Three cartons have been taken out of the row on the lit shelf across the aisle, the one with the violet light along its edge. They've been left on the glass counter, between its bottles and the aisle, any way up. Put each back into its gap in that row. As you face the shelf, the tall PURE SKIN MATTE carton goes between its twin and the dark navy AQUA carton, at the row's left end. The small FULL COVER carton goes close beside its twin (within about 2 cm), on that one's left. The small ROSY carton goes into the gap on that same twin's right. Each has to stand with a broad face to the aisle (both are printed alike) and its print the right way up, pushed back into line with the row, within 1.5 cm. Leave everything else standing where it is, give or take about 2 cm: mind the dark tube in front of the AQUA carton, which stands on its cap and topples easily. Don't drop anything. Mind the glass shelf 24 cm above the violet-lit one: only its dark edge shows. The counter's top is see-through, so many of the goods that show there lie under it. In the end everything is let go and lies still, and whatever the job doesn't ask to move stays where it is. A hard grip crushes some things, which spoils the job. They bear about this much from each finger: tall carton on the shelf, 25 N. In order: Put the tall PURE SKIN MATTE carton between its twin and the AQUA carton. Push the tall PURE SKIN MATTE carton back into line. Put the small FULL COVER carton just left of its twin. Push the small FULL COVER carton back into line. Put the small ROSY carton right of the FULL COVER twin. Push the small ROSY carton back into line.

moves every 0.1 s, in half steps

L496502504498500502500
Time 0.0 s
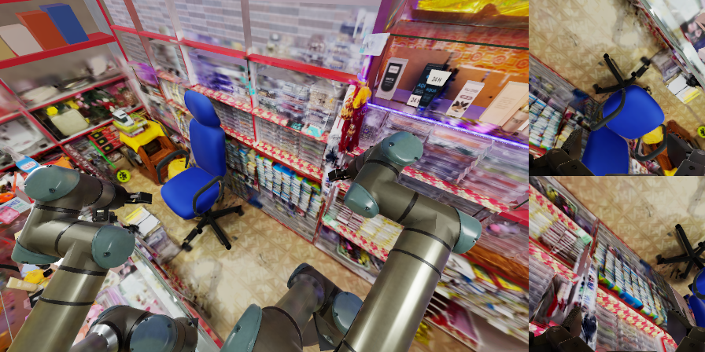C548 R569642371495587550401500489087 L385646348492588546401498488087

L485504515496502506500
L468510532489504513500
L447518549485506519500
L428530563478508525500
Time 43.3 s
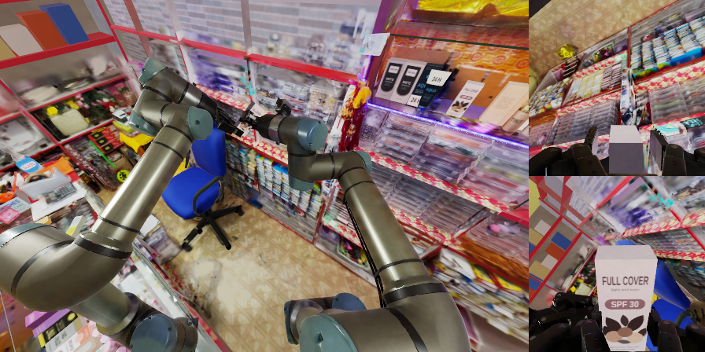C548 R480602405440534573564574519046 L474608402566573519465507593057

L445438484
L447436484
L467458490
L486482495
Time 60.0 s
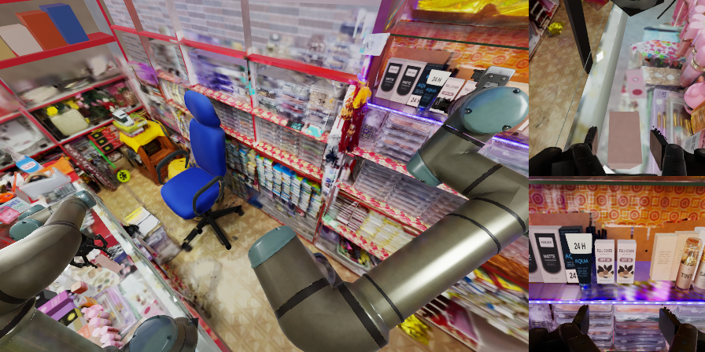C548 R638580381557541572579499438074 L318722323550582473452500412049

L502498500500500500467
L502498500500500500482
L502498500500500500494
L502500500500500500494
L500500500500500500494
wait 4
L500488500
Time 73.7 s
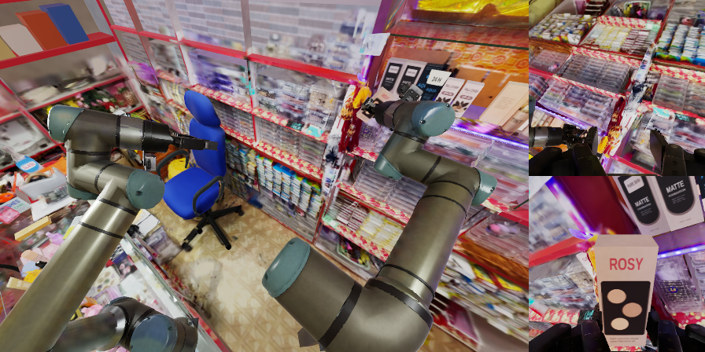C548 R599601418506544589584546472046 L461594363580548537443540571057

R717486462497530458490
R733484439491534453490
R702486443493530459490
R673488435490526465490
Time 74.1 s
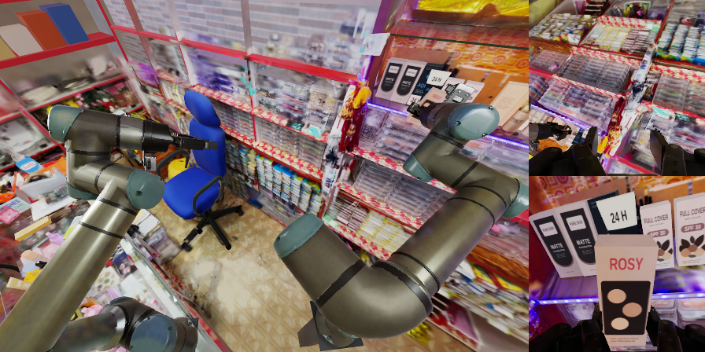C548 R636599409533543584586523455046 L461594363580548537443540571057

R670486421488526465490
R703484397483532461490
R644486415486524471490
R588490444491514483490
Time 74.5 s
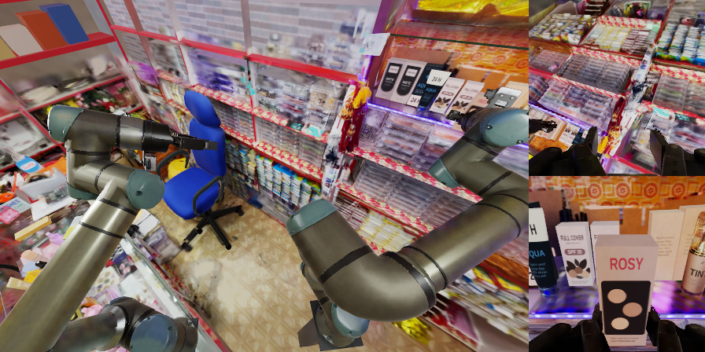C548 R666597393555541573580501440046 L461594363580548537443540571057

R538494474497506492490
R511496493
hold
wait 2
R517498519
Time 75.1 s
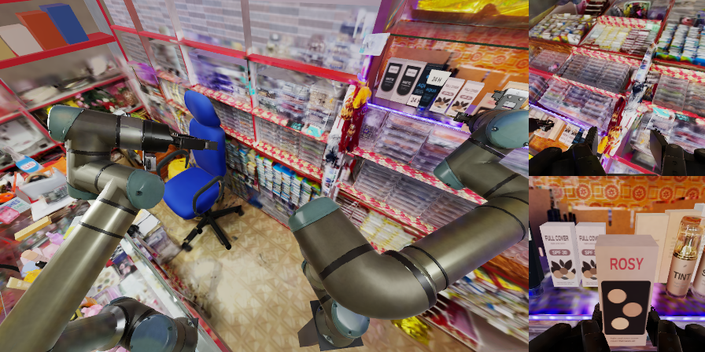C548 R669596391557541572579499439046 L461594363580548537443540571057

R552502562
R581510602
R574516597502500502490
R537512553
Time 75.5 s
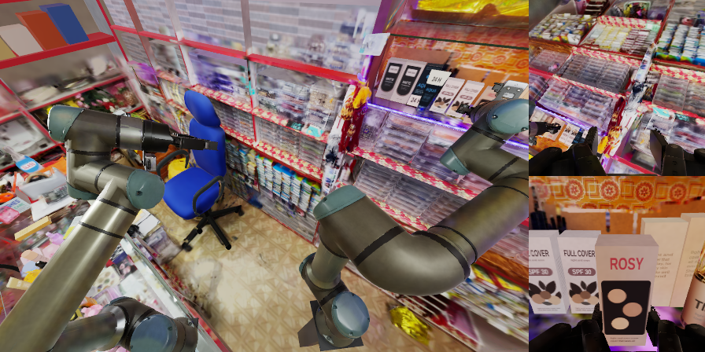C548 R681598406556541572579499439046 L461594363580548537443540571057

R509504515
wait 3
R505502508
R513506517
R515506519
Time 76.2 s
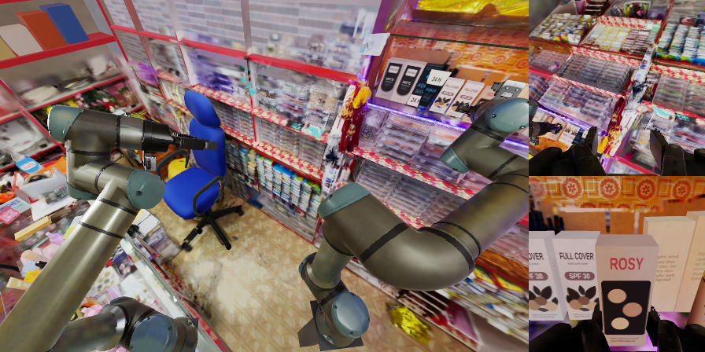C548 R683599409556540572579500439046 L461594363580548537443540571057

R513506517
R511504519
R513504521
R513504521
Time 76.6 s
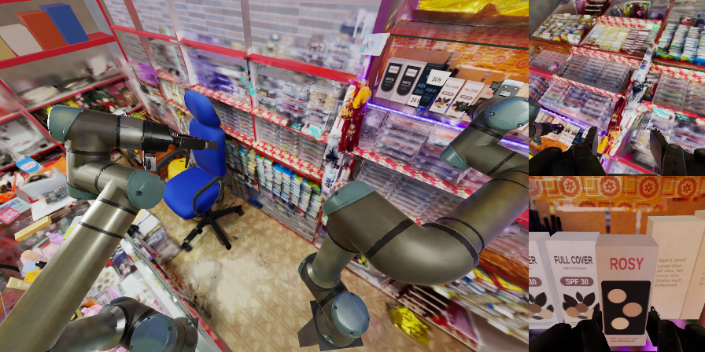C548 R685600412556540572579500439046 L461594363580548537443540571057

R509504513
R504506506
R500504500
R500506500
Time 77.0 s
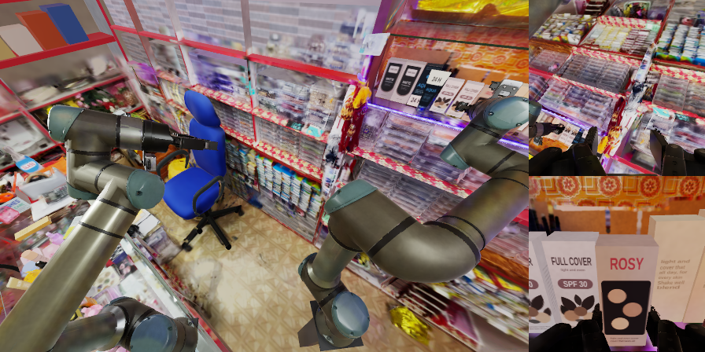C548 R686600413556540572579500439046 L461594363580548537443540571057

R500504500500500500514
R500504500500500500507
R500502500500500500507
hold
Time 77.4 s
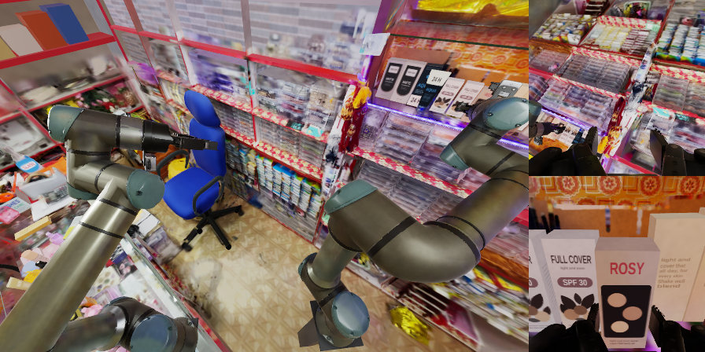C548 R686601413556540572579500439053 L461594363580548537443540571057

hold
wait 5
R495506492
R487510483
R482512477498500498500
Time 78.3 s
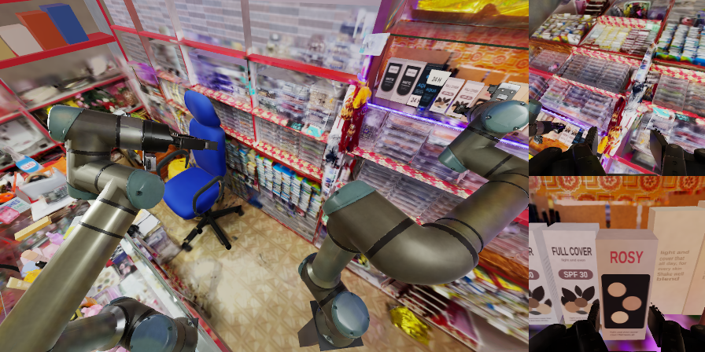C548 R684602412556541572579500439053 L461594363580548537443540571057

R482512477
R482512477
R489508483
R495500492500500500461
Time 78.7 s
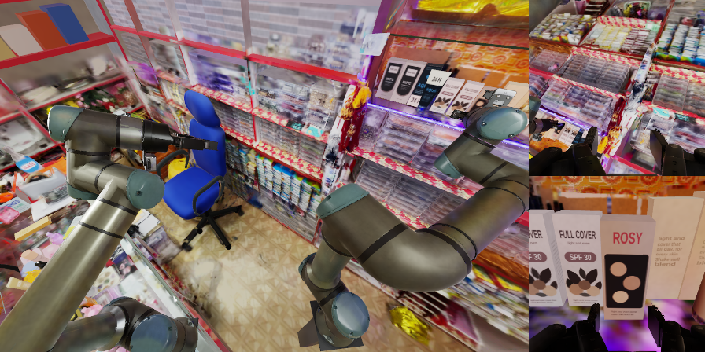C548 R682604408557541572579499439053 L461594363580548537443540571057

R500498498500500500461
R500498498500500500462
R500496500500500498477
R500496500500500498492
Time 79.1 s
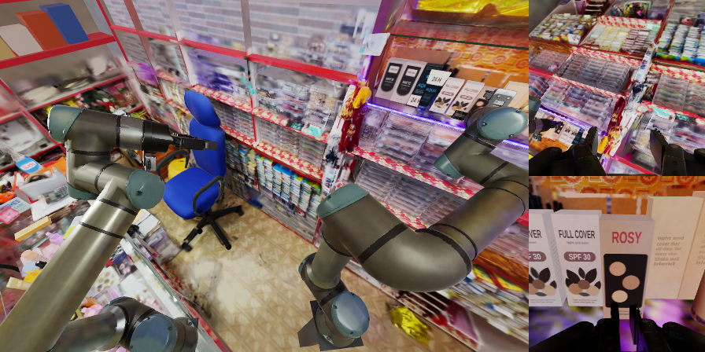C548 R682604408557541572579498438014 L461594363580548537443540571057

hold
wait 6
R504502504
R509504511
R515504519
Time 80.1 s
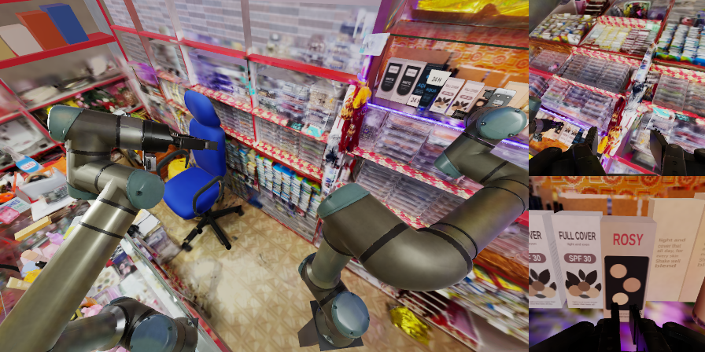C548 R682604409557540572579498439014 L461594363580548537443540571057

R520504523
R522502526
R522502526
R515502519
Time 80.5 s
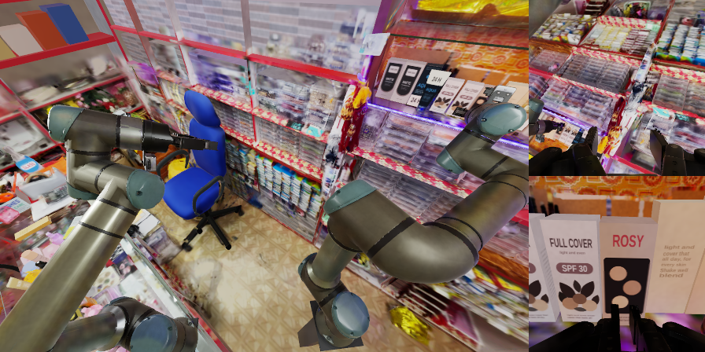C548 R686604413557540572579498439014 L461594363580548537443540571057

R511504513
R504504504
R502502500
R485466481
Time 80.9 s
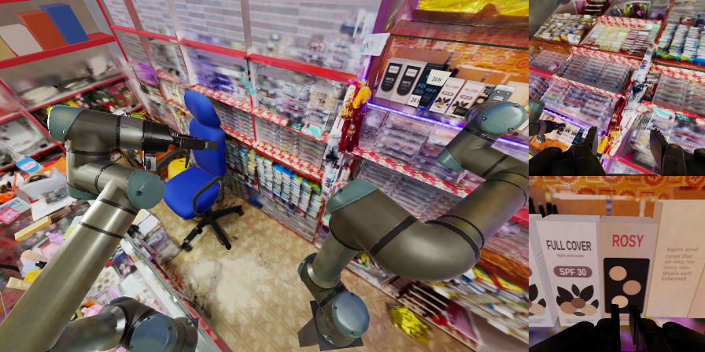C548 R686604414557540572579498439014 L461594363580548537443540571057

R470432464
R465418456500500500540
R472434462500500500540
R476444468500500500540
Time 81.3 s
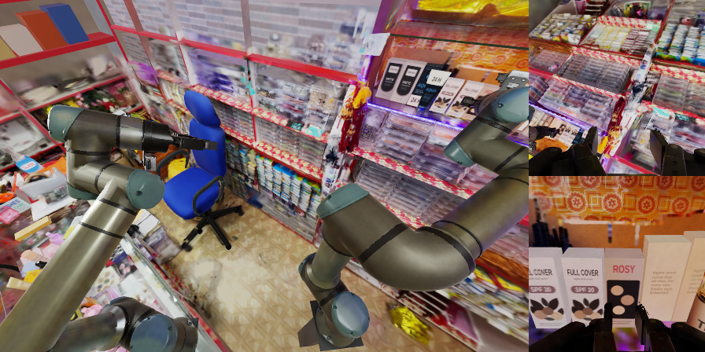C548 R681591407557541572579498439033 L461594363580548537443540571057

R476442468500500500540
R485464479500500500540
R495484490500500500536
R502502500500500500523
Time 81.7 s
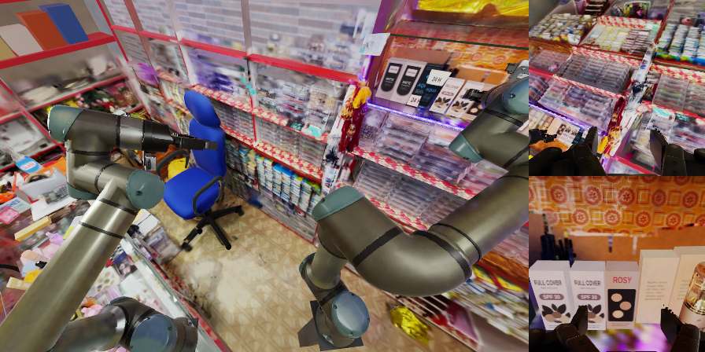C548 R678585404557541572579498439082 L461594363580548537443540571057

R502502500500500500511
hold
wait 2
R482498475
R435494423
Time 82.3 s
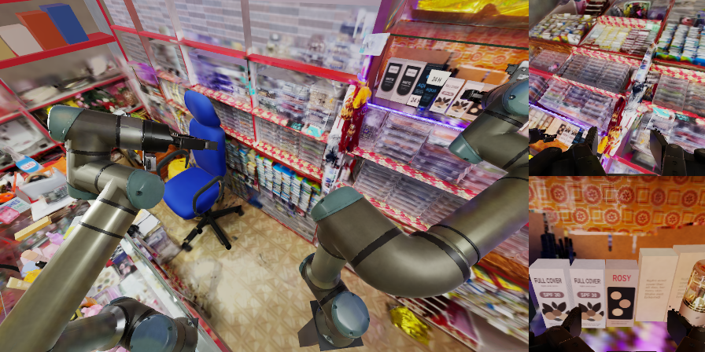C548 R676585401557541572579498439087 L461594363580548537443540571057

R390492380
R393496395
R443500446
R485500487
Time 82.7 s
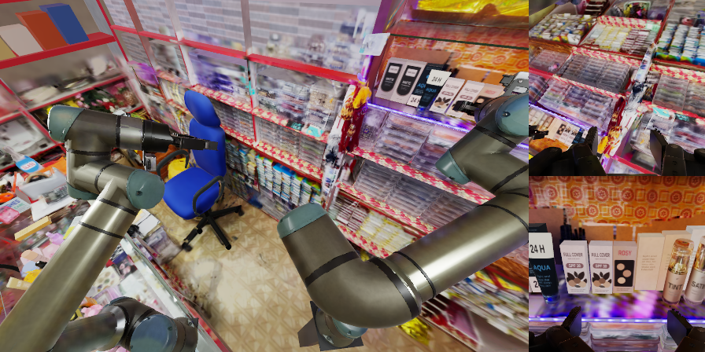C548 R661585386557540572579498439087 L461594363580548537443540571057

hold
hold
hold
hold
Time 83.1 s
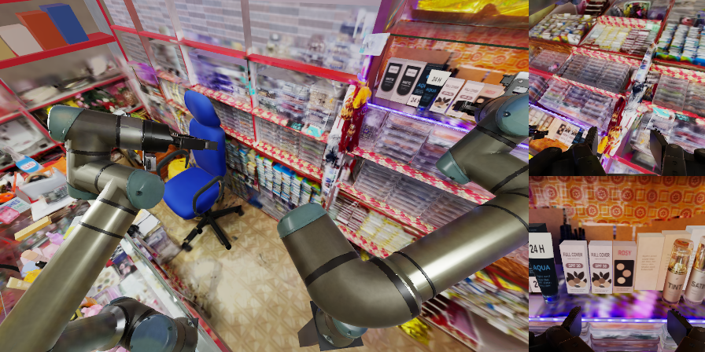C548 R661585386557541572579498439087 L461594363580548537443540571057

hold
hold
hold
hold
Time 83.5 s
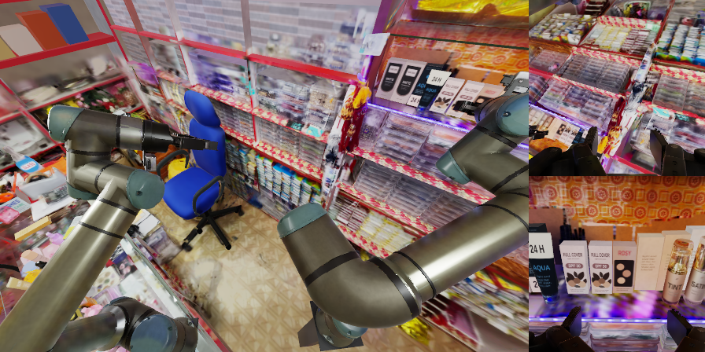C548 R661585386557541572579498439087 L461594363580548537443540571057

hold
hold
hold
hold
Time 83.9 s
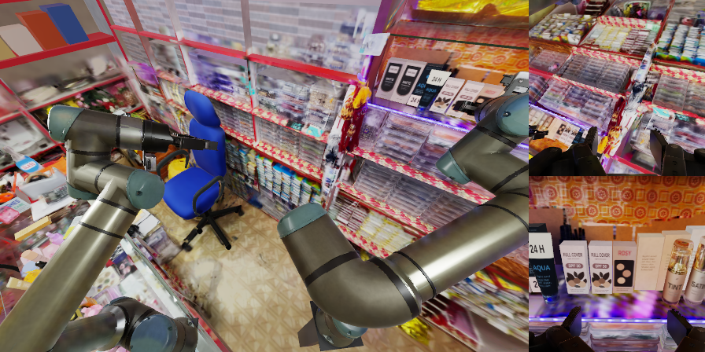C548 R661585386557541572579498439087 L461594363580548537443540571057

done
